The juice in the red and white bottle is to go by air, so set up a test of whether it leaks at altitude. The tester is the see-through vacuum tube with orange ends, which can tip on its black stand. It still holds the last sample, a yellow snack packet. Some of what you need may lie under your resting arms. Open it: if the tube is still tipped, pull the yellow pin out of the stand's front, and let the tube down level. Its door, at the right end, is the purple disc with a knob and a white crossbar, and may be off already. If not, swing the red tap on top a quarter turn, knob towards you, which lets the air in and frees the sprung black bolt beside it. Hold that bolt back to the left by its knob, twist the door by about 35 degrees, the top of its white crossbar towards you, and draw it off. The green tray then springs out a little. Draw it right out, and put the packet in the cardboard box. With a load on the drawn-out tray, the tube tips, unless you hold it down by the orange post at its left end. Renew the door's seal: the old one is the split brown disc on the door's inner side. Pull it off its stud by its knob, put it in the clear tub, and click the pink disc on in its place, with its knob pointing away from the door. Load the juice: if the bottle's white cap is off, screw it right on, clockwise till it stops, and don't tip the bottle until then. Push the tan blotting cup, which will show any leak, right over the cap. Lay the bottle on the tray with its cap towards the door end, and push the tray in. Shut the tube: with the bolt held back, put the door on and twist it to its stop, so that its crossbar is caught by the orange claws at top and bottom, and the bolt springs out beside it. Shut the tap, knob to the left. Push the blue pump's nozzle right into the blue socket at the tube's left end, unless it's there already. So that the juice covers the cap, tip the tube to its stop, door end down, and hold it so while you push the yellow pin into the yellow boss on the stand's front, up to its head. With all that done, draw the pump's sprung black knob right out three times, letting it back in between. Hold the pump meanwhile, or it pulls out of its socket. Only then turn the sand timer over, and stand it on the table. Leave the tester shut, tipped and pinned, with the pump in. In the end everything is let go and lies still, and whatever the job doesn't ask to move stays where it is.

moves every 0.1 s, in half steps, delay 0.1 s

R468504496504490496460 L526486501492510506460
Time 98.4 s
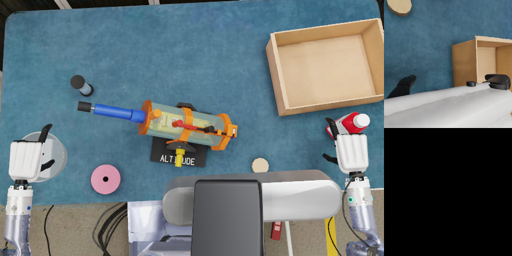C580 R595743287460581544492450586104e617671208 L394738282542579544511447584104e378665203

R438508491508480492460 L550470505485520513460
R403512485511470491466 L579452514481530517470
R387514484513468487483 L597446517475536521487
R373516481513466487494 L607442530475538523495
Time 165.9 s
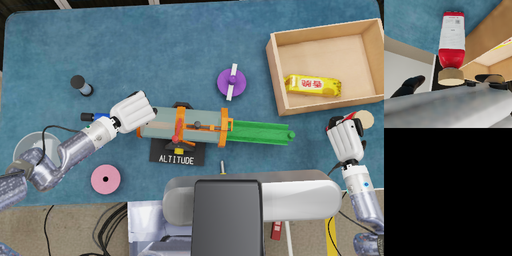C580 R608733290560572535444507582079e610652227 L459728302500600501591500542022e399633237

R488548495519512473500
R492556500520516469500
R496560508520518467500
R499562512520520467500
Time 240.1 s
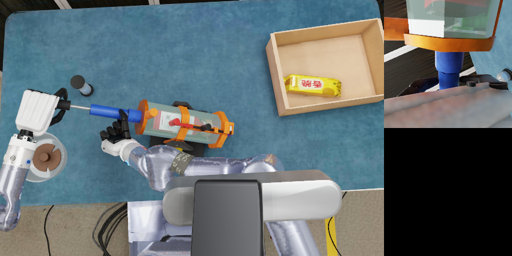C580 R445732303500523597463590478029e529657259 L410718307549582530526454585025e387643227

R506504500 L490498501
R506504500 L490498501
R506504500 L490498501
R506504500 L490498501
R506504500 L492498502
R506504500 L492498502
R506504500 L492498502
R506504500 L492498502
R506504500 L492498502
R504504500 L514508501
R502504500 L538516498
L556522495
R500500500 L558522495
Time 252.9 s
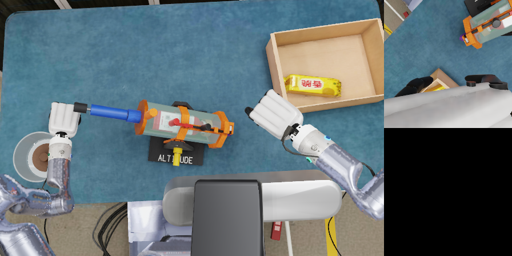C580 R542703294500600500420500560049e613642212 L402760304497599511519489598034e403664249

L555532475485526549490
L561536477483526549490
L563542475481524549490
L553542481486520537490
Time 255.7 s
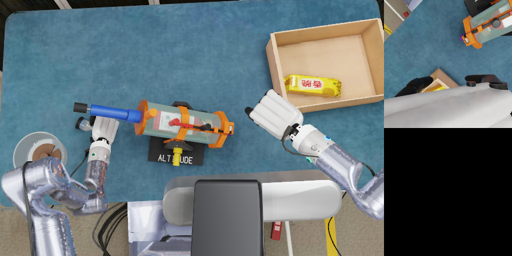C580 R542703294500600500420500560049e613642212 L418769298464593496544521588061e419667256

L458476502482492457500
L458480500482494465500
L468484498481496471500
L470486498483496477500
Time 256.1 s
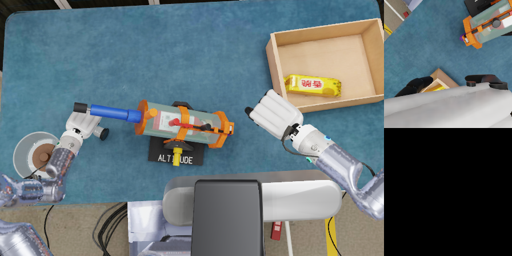C580 R542703294500600500420500560049e613642212 L410764298500598480544518588061e402651248

L476488501485496481500
L478492501487498485500
L482494501487500489500
L484496501489500489500
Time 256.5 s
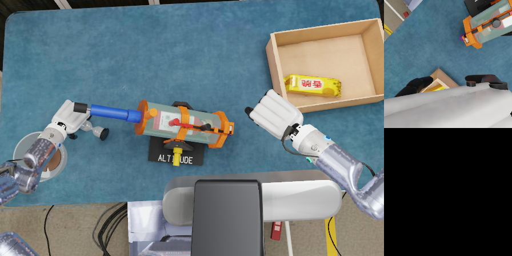C580 R542703294500600500420500560049e613642212 L407763299515594470543521588061e397648242

L488496503490498491500
L486498501490500493500
L490498503490500491500
L490500503490500491500
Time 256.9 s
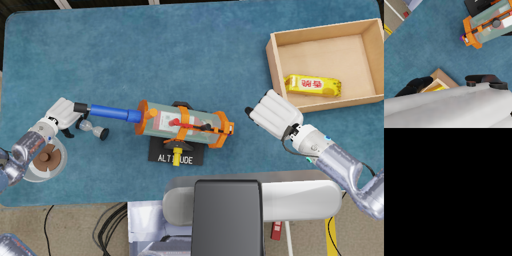C580 R542703294500600500420500560049e613642212 L405762299523591465542523588061e397648242

L494500504491500489500
L494500506491500489500
L496502504493500490500
L496502504495502490500
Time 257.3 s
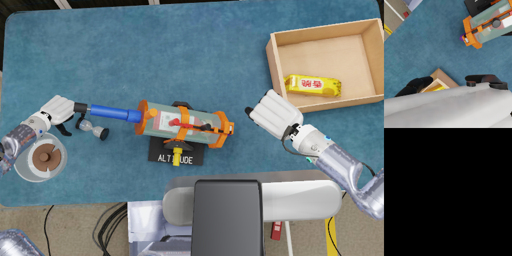C580 R542703294500600500420500560049e613642212 L403761301532586460541526587061e399651245

L498502500496502494500
L500504496
L504502496
hold
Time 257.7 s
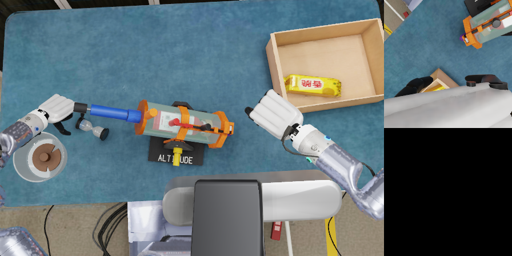C580 R542703294500600500420500560049e613642212 L402762301535584458543526587061e400654246

hold
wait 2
L497522518500498500500
L492546536
L499560524500498500500
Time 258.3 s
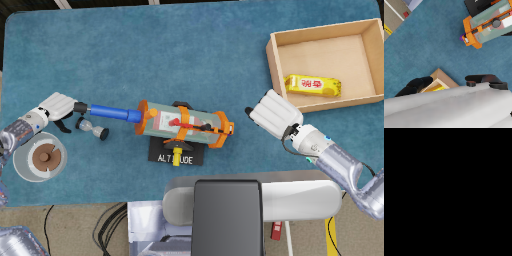C580 R542703294500600500420500560049e613642212 L402764304535584459542525587061e400657247

L506560508
L510548497
L513540485
L509524488498498500460
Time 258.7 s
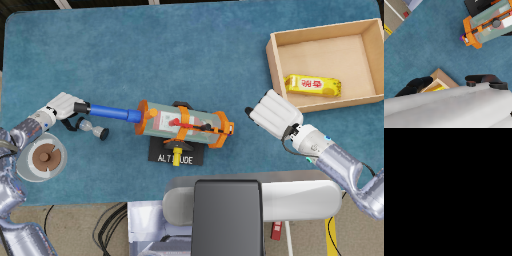C580 R542703294500600500420500560050e613642212 L403775305535584459542525587061e402669248

L504508496498498498460
L500500502500500500482
L502500500500500500491
L502502498500500500491
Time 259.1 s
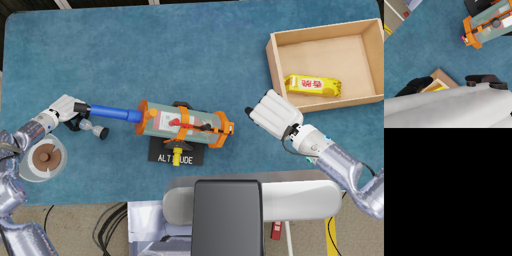C580 R542703294500600500420500560050e613642212 L403777305536584459541526588035e402670247

L500500500500500500491
hold
hold
hold
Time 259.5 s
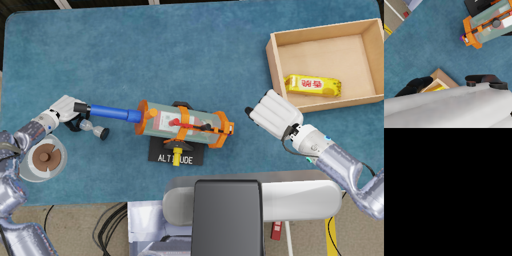C580 R542703294500600500420500560050e613642212 L404777305536584458541526588035e402668247

hold
L500484500502500502490
L500468500
L500460506510502505490
L498462506515508511490
L500470500518504509490
